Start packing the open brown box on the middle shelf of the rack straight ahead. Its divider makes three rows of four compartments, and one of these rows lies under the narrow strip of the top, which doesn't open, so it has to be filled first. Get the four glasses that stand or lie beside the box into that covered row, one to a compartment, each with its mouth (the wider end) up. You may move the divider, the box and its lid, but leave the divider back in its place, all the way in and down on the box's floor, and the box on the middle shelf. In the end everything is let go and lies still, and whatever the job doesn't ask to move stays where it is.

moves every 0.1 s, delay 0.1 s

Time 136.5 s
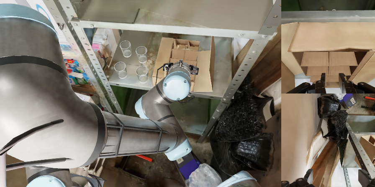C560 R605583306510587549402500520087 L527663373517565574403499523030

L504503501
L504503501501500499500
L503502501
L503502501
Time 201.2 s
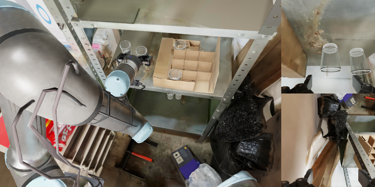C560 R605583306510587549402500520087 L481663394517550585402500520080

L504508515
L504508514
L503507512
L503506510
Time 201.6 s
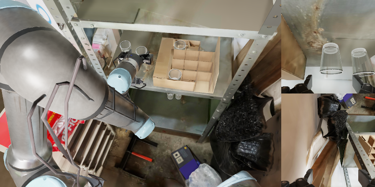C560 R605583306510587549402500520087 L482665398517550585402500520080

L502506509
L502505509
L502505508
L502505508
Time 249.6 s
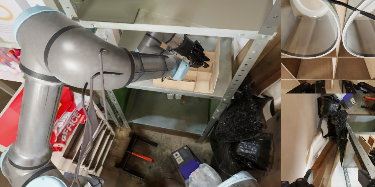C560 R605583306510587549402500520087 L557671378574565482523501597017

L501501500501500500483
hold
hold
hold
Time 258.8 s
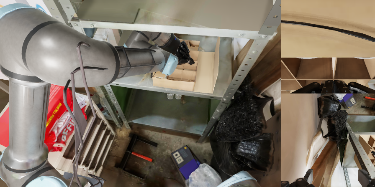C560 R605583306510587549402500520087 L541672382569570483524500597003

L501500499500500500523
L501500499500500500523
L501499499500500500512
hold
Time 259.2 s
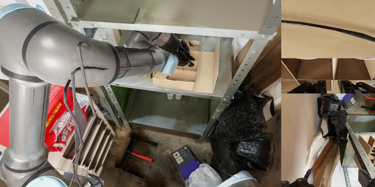C560 R605583306510587549402500520087 L541673382569570483523501597026

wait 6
L497493501500500497500
L494488502499500496500
L491484502499500494500
L489481503498500493500
L487480503499498492500
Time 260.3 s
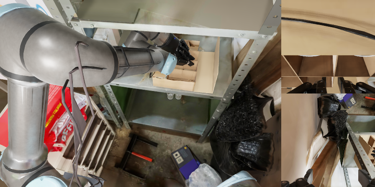C560 R605583306510587549402500520087 L540670382571568482524500597026

L487480503499496492500
L485482501500490490540
L484485499501483490540
L484488497503477489540
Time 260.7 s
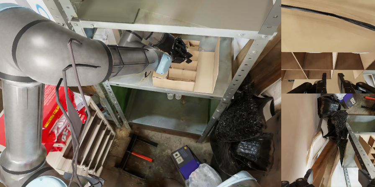C560 R605583306510587549402500520087 L537665382577562486518499598026

L484490496503473489540
L484491494503470490540
L484491493503469492533
L484490491501468494522
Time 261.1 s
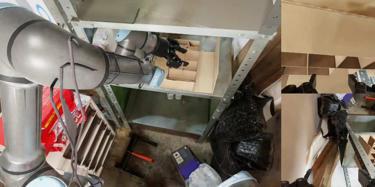C560 R605583306510587549402500520087 L533663381583556506495496600066

L485489491500467495522
L485487490499466497511
L485487490498466498500
L485486489497466500500
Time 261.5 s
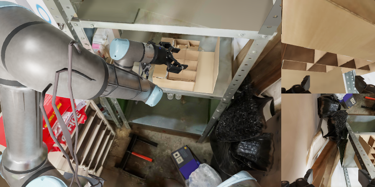C560 R605583306510587549402500520087 L530661379580554526472496596087

L485485489496466500500
L485485488495467501500
L486485488495467502500
L489489491496475501500
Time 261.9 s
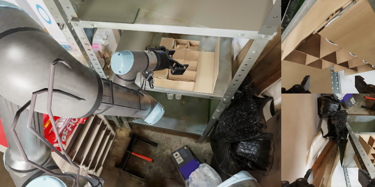C560 R605583306510587549402500520087 L527657376568555548443499582087

L492493494497483501500
L495496496499490501500
L497498498499495501500
hold
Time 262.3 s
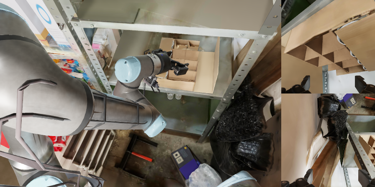C560 R605583306510587549402500520087 L525655374561557555432500574087

hold
hold
hold
hold
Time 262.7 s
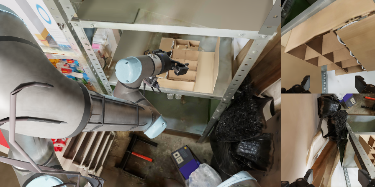C560 R605583306510587549402500520087 L525655374559558556431500573087

hold
hold
hold
hold
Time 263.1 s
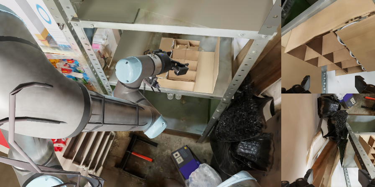C560 R605583306510587549402500520087 L525655374559558556431500573087

hold
hold
hold
hold
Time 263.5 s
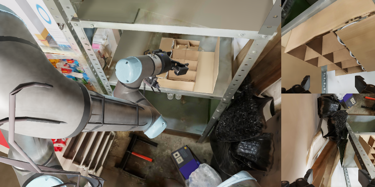C560 R605583306510587549402500520087 L525655374559558556431500573087

hold
hold
hold
hold
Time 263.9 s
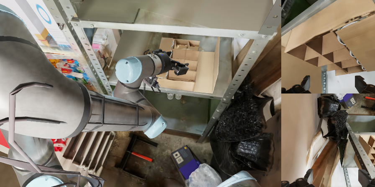C560 R605583306510587549402500520087 L525655374559558556431500573087

done
